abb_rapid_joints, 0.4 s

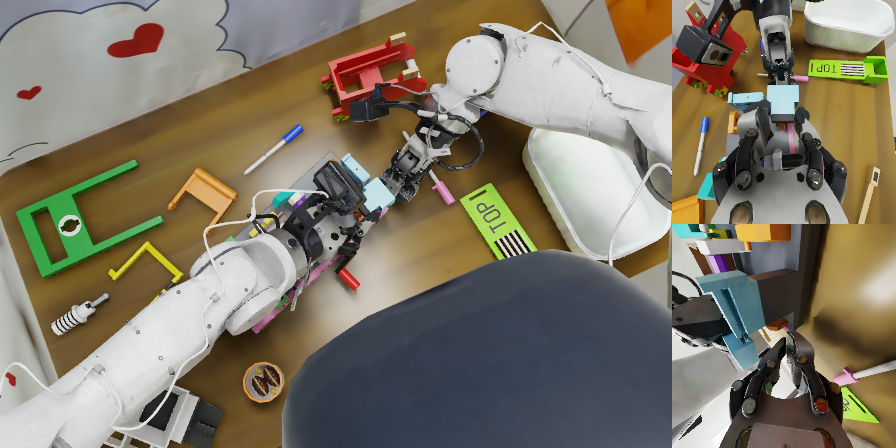R joints -12 -50 -18 -59 44 -22 69, 382 -161 63, -31 68 -66, 22 -62 -75, 0. L joints 28 -62 4 -92 36 -5 -8, 369 -106 116, 21 -85 -48, -97 -25 2, 32. Camera 179 25 1030, 20 -9 -98, -42 -91 0
T_ROB_R: MoveAbsJ [-11.9,-50.2,-17.8,-59.1,44.0,-22.2,68.6], vmax, fine, tool0;
T_ROB_R: g_MoveTo 0.0;
T_ROB_L: MoveAbsJ [28.3,-61.8,4.1,-91.7,36.1,-5.3,-8.0], vmax, fine, tool0;
T_ROB_L: g_MoveTo 31.8;

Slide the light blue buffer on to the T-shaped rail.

T_ROB_R: MoveAbsJ [-13.4,-51.7,-18.0,-57.8,44.1,-22.5,67.8], vmax, fine, tool0;
T_ROB_L: g_MoveTo 0.0;
